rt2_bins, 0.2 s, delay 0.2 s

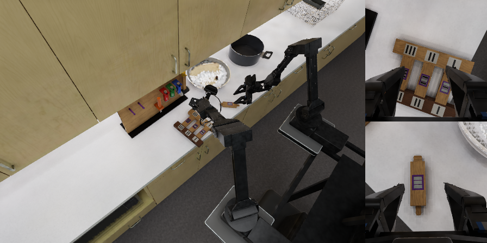R 383 -304 70, 60 39 -70, 58 -81 4, 63. L 448 -50 140, 22 -40 -89, -96 -26 -12, 63. Camera 85 525 1132, 35 -39 -86, -75 -67 0

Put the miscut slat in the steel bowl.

0 128 128 129 129 128 128 6 133 137 117 149 135 116 4
